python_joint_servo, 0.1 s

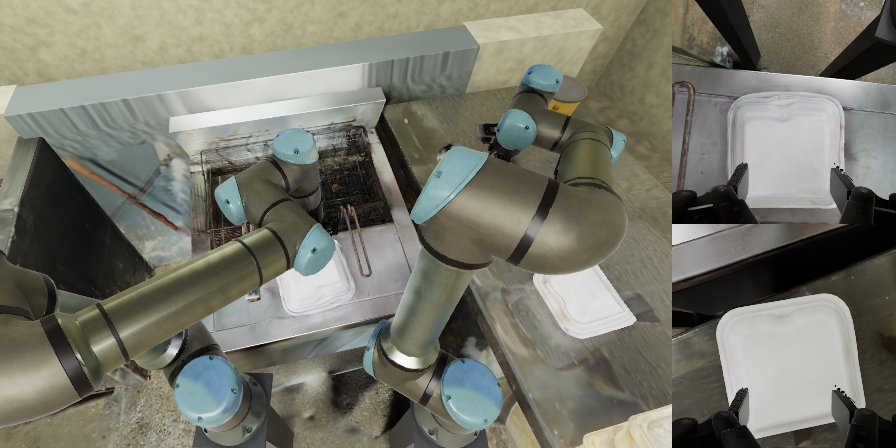R joints 59 -75 96 -110 -88 65, 565 -413 177, 2 4 -100, 100 -8 1, 69. L joints 43 -107 123 -105 -94 -64, 319 70 203, -7 -2 -100, -30 95 0, 69. Camera -150 -7 982, 57 2 -82, 1 -100 -1
right.servo_j([1.035, -1.312, 1.668, -1.920, -1.536, 1.129])
right.gripper.move(0.069)
left.servo_j([0.748, -1.874, 2.142, -1.826, -1.639, -1.122])
left.gripper.move(0.069)

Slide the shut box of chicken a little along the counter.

right.servo_j([0.998, -1.352, 1.756, -1.989, -1.517, 1.337])
